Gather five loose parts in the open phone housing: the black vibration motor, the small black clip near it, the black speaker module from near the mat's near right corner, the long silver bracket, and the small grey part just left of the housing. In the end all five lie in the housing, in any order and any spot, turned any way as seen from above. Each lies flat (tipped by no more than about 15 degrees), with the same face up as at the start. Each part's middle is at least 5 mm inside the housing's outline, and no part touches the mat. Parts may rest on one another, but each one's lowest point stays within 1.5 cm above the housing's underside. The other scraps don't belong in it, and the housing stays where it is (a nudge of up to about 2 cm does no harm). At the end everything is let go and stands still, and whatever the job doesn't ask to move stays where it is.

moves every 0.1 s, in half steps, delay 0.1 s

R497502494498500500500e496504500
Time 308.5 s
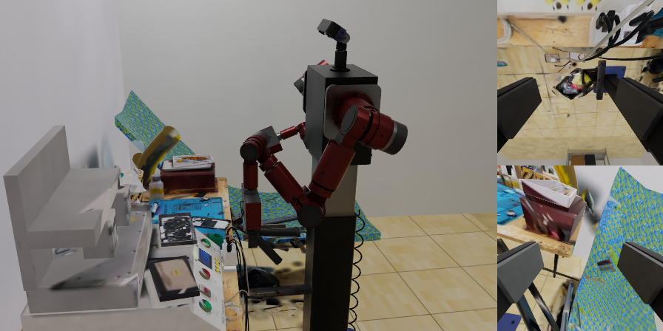C521 R499689803408537489477471593078e631658819 L505691588501600503490497599077e549669589

R488506479492498499500e486514498
R477512455484496498500e472530495
R463516430478494500500e458542493
R454516402472490499500e443552492
R449514378468486495500e427560488
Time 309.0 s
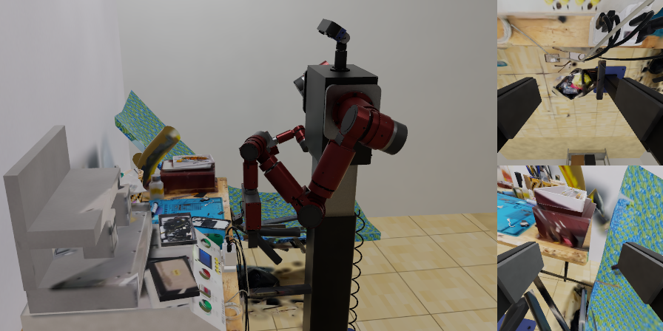C521 R493693791409537481474485595078e623664817 L505691588501600503490497599077e549669589

R445510357468482495500e411562484
R447504337471476493500e397560483
R455500326475470491500e385554481
R462494315479466490500e372548478
R474492316485464488500e366536477
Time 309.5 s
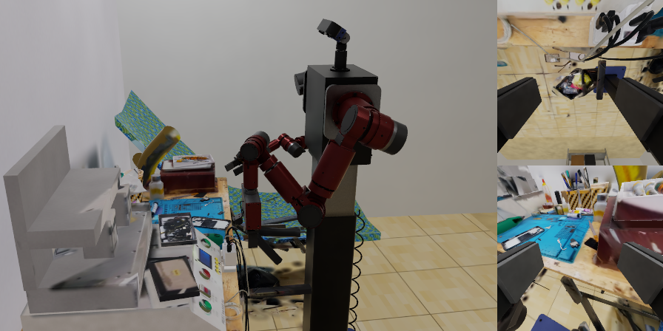C521 R481696749420536452454514588078e598679813 L505691588501600503490497599077e549669589

R486494319493460489500e358522474
R495500339503460490500e358508474
R501506357511462491500e358494474
R503514384519464492500e362480473
R500522411525468493500e370468474
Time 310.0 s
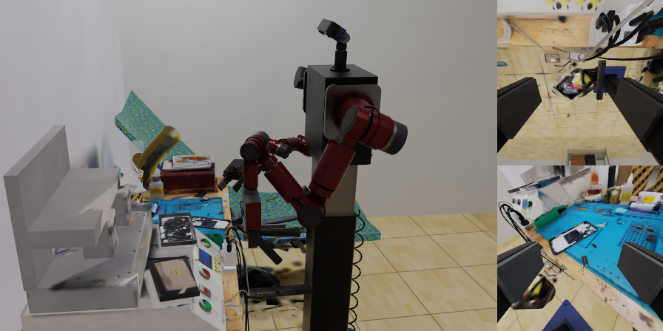C521 R481699705448546428428522566078e562682806 L505691588501600503490497599077e549669589

R493526439529474495500e380458477
R484528466530482497500e394452480
R475526487530486499500e407450482
R468522502530490501500e421450483
R464518512526494501500e435452485
